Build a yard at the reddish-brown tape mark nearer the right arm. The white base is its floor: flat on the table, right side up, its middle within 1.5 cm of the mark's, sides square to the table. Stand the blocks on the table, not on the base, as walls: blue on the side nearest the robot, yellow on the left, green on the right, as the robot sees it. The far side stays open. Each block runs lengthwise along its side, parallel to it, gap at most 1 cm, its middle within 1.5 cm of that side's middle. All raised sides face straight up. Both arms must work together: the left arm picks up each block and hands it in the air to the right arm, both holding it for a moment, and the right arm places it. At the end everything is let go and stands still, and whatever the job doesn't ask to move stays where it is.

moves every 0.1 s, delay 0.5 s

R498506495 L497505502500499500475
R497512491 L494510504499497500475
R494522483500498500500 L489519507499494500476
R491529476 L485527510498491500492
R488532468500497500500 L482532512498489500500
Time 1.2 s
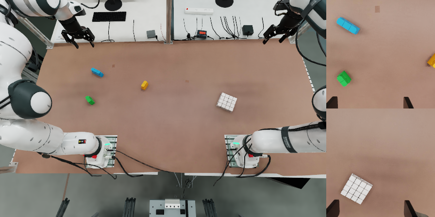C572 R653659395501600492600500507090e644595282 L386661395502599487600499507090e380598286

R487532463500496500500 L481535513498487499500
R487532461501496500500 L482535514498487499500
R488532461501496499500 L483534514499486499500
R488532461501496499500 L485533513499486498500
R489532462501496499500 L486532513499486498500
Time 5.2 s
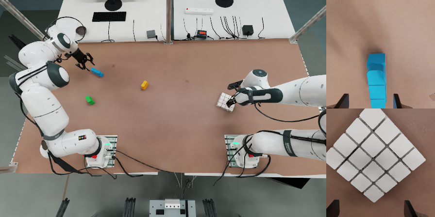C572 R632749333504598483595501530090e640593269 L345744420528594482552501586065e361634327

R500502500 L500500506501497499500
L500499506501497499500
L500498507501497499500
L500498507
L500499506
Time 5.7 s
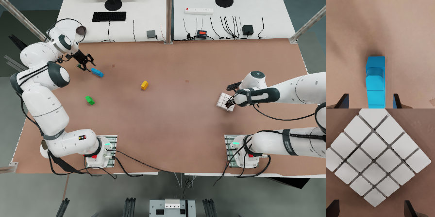C572 R632752332504598482595501530090e640593273 L345747420529594482549501587065e360635328

L500500504
L500501502
hold
hold
hold
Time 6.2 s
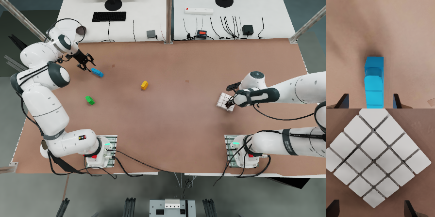C572 R632753332505598483595501531090e639593274 L345747421530594483548501588065e360635328

hold
hold
R500503501 L500504501
R500506502 L499508503
R500511503 L498516504
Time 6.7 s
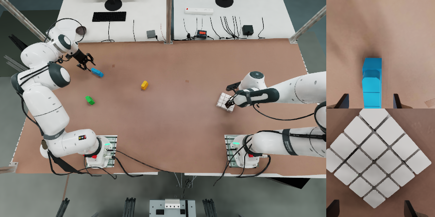C572 R632753332505598483595500531090e639593274 L345747422530594484547500588065e360636328

R500516504 L497522506
R500520503 L497526505
R500520503 L498525504
R501518503 L498522503
R501513504 L499513502
R502510505 L499509501
R503508505 L499506500
R503508505 L499507499
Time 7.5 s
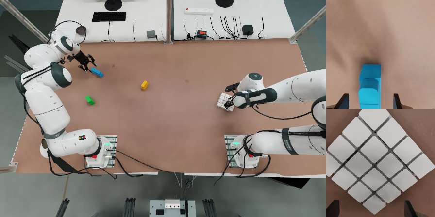C572 R631756333505599484595500531090e639594278 L345753422530594483547501588065e359639330

R504508504 L499508498
R504509503 L500510497
R504508503 L500510496
R505507504 L500507496
R505504504 L500504497
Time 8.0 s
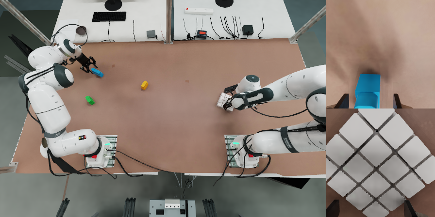C572 R631761332505599484595500532090e639596284 L344758423530594483546501589065e359643331

R505503505 L500501497
R505502505 L500500497
R505501506 L500500497
R505501505 L500500497
R504501503 L500500497
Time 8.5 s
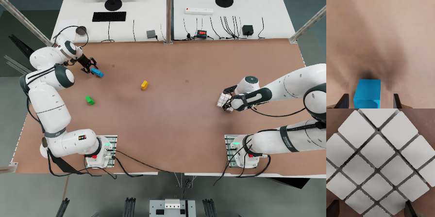C572 R631763331505599484595500532090e638597287 L344761422530594483546501589065e359644332

R503501501 L501500497
L501499497
L502499497
L502498498
L502497498
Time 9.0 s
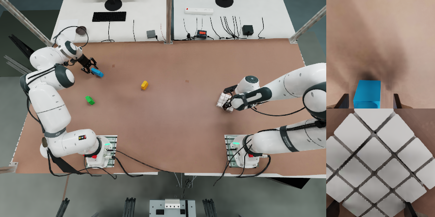C572 R631763333505599484595500531090e639597288 L344761423530594483546501589065e359644332

L502496499
L502496499
L501497499
R500499499500499500460 L501499499500500500460
R500499499500500500460 L501500500500500500460
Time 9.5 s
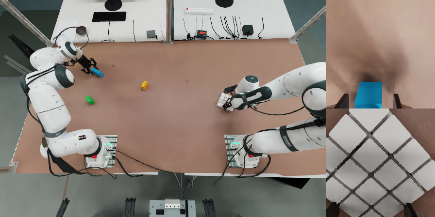C572 R632764333505598483595500531090e639597289 L344762422530594483547500588065e359644332

R500499499500500500460 L501501500500500500460
R500499499500500500460 L500501501500500500460
R500499499500500500460 L500501501500500500468
R500499500500500500460 L499501501500500500468
L499501501500500500468
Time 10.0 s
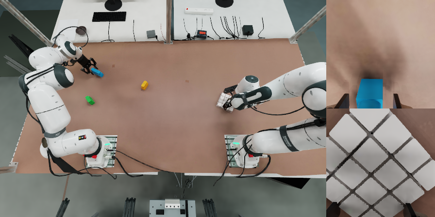C572 R632764333505598483595500531080e639597289 L344761422530594484547500588056e359643331

hold
hold
hold
hold
R500493500 L500493500
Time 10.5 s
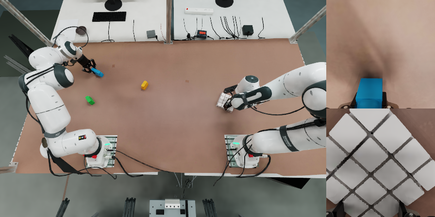C572 R632764333505598483595500531072e639597288 L344761422530594484547500588033e359643331

R500487500 L500484499
R498477501501499500490 L501470497
R496469504 L501457494
R486468511502497500490 L503448490
R476470516502496501490 L505444485
R467477521502496501490 L514449480
R462484523502496502490 L522456476497498500490
R460490524501496502490 L533467472497498501490
R459494524500497502490 L541475470496498501490
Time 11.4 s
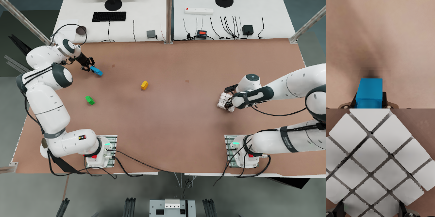C572 R633760333507598482594500533072e639596285 L344755423530594485547498588033e359640330

R458497524500497502490 L546482471497498501490
R457501525499498502490 L547486473498497502490
R456504525499498502490 L546490474499497502490
R456506525498499502490 L546491474499497502490
R456507526498499502490 L545493474499497501490
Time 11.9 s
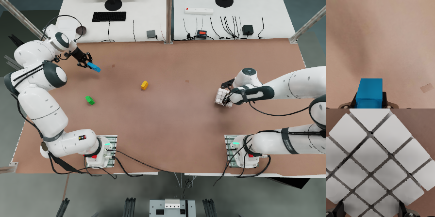C572 R625752340509598485591498541072e637595279 L350739419531594486548498588033e362628324

R457507526499498502490 L545493475499496501490
R457507526499498501490 L545494476500496501490
R457507526499498501490 L544495477500496501490
R457507526499498501490 L545496477500497501490
R458508526499497500490 L544496477500497501490
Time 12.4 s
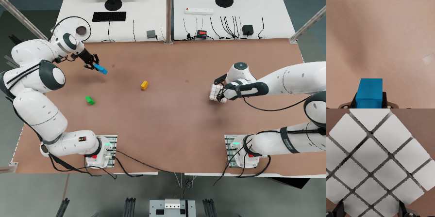C572 R614749348510599486588498548072e635596284 L367735411531594484548500588033e369618317

R459508527499497500490 L544497478500496501490
R459509527500497500490 L544497478500496501490
R459509527500497500490 L544498479500496501490
R459510527500496500490 L544498479500497500490
R459510526499496499490 L544498480500497500490
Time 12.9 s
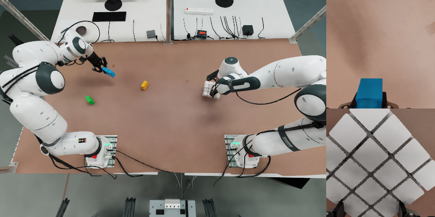C572 R601749357509599486585500553072e632599291 L385735404531594484548500588033e375612311

R459511527499496499490 L544498480500496501490
R459511527500497500490 L544498480500496501490
R458512527500497500490 L544498480500496501490
R459513526500497500490 L544498480500497500490
R459513526500497500490 L544498481500497500490
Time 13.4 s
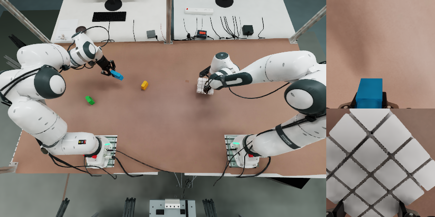C572 R590749366510599486581500558072e628603299 L402736397531594484547500588033e380609307

R458514526500496500490 L544498481500497500490
R458515526500496500490 L544497481500496501490
R458517526499496500490 L544497481500496501490
R458519526499496500490 L544497482501496501490
R467518519 L530496487501497500490
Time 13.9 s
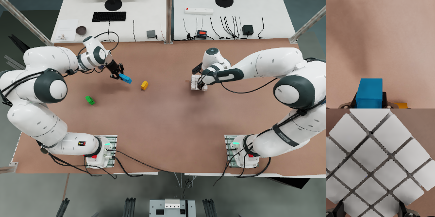C572 R579749375511599487577500564072e624609306 L419738390531594484546500589033e384607304

R470522516 L527496488500497500490
R475524513500498500490 L524496489500497500490
R477524511 L525496490500496500490
R480521508 L520496493500497500490
R484521505 L518496493500497500490
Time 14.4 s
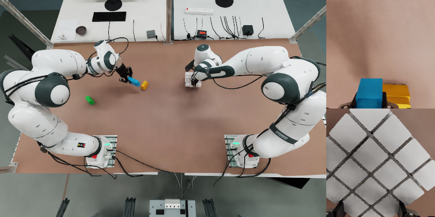C572 R568751383512598488573499568072e619616313 L436739383530594484546500589033e389606302

R487521503 L515495494500497500490
R490521502 L515496495500497500490
R490521501 L514496495500497500490
R490520501500500501490 L513496496500497500490
R490520502 L513496496500497500490
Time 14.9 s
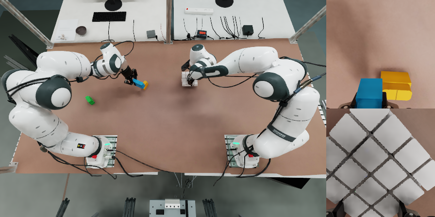C572 R562755387513598488571500570072e615622317 L444740380531594484546500589033e391605301

R489519503 L512496496500497500490
R489520503 L512496496500497500490
R489518504 L510496497500497500490
R489516504 L507496498500497500490
R489514504 L505496499500497500490
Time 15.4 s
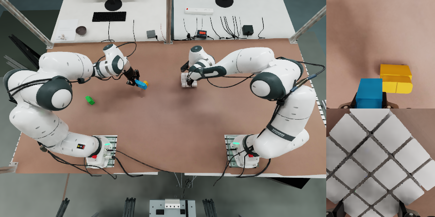C572 R562759387513598487571500570072e615624319 L448740378531594484546500589032e392605301

R489513504 L504496500500497500490
R490512504 L504496500500497500490
R491511503 L504496500500497500490
R494509501 L503496500
R497505501 L501496500
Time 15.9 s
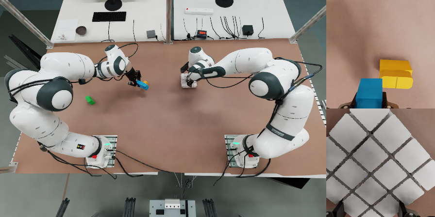C572 R562761387513598486571500570072e614626320 L451740377531594484545500589032e393605300

L500497500
L498498500
L498500500
L498501499
L498501500
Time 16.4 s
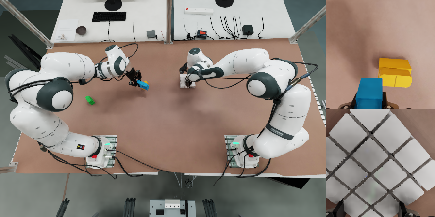C572 R560764388512598487570501571072e613627321 L452740377531594485544500590032e393605300

hold
hold
hold
R500500499500500500518
R500500499500500500518
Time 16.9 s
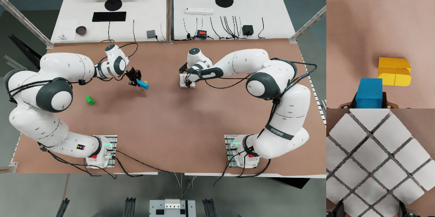C572 R559764388512598487571500571072e613628321 L452739377531594485543500590032e393605299

R500500499500500500518
R500500499500500500511
hold
hold
hold
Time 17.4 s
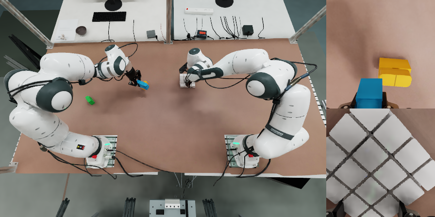C572 R559764388512598488571500570075e613628321 L452739377531594485543500590032e393605299

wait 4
R502492498
R502483498
R503469496
R504456494501499500500
R500447490502498502500
R495443486502497503500
R485448481503496505500
R477455479502495506500
R469464478502495507500
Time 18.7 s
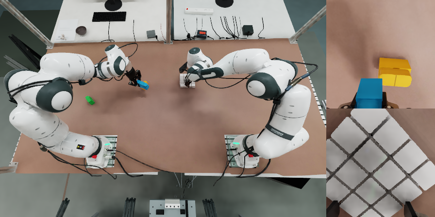C572 R559762389512599489571500570090e613626320 L452739377531594485543500590032e393605299

R463471480503495507500
R459476482503495508500
R457479483503496508500
R457480484503496508500
R457480485503496508500
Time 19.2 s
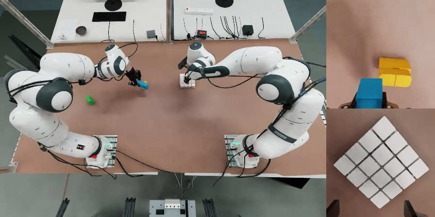C572 R553745388509600495568497573090e615618313 L452739377531594485543500590032e393605299

R456480486503496508500
R456480488504496508500
R455480489504496508500
R454480490504496508500
R454481491504496508500
